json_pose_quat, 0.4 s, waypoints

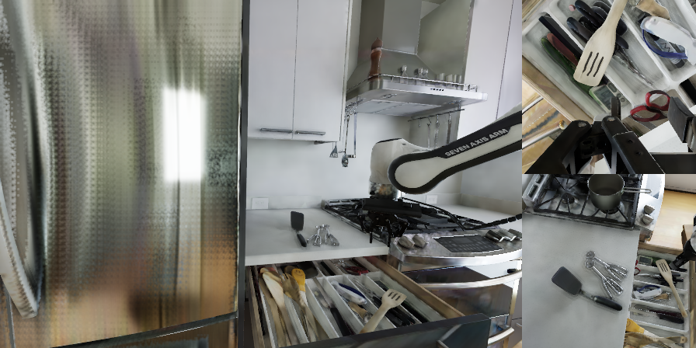R 356 130 105, 9 -13 -99, 76 65 -1, 47. Camera -57 720 380, 94 -34 -9, -33 -94 3
{"arm": {"position": [0.356, 0.130, 0.105], "rotation": [0.068, 0.419, 0.905, -0.039], "gripper": 0.047}}

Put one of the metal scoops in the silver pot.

{"arm": {"position": [0.483, 0.126, 0.122], "rotation": [0.155, 0.318, 0.934, -0.046], "gripper": 0.046}}
